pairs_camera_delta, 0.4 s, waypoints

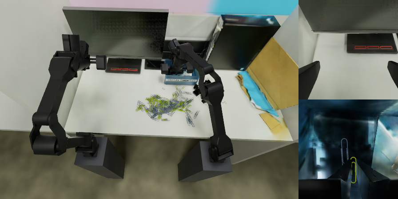R 161 -157 1010, -1 33 94, 100 -4 2, 4. L -277 -182 765, 1 -30 95, 100 4 0, 86. Camera 830, 0 -51 -86

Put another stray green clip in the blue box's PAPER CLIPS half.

R: position x=-24 y=-12 z=-79 rotation rx=+7.9 ry=-6.4 rz=-8.5 grip=-4 | L: position x=+0 y=+0 z=+0 rotation rx=+0.1 ry=+0.0 rz=+0.1
